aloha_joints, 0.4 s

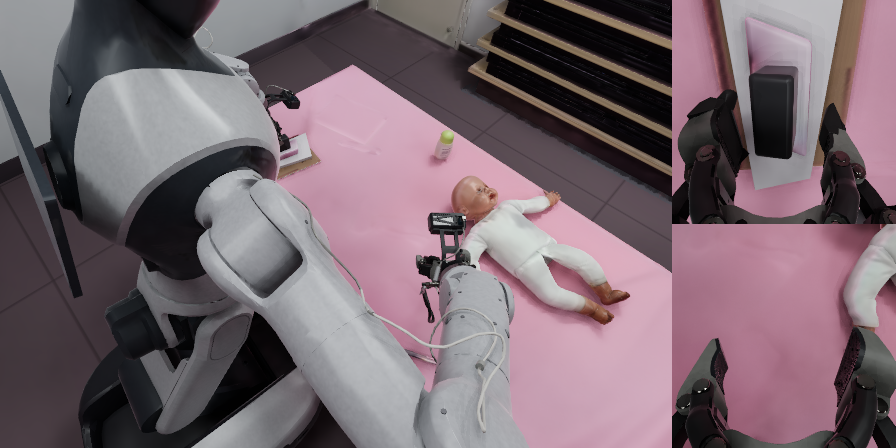R joints -55 2 28 -114 -29 -19 7, 363 -285 169, 47 57 -67, 78 -63 1, 90. L joints 90 -23 -66 -114 25 24 -49, 332 351 82, 33 -4 -94, -11 -99 1, 60. Camera -83 -490 900, 36 47 -81, 79 -61 0
[1.563, -0.395, -1.147, -1.986, 0.429, 0.413, -0.851, 0.50, -0.955, 0.033, 0.484, -1.982, -0.505, -0.337, 0.129, 0.75]

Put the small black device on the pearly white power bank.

[1.722, 0.089, -1.341, -2.218, -0.046, 0.492, -0.642, 0.51, -0.955, 0.033, 0.484, -1.982, -0.505, -0.337, 0.129, 0.74]
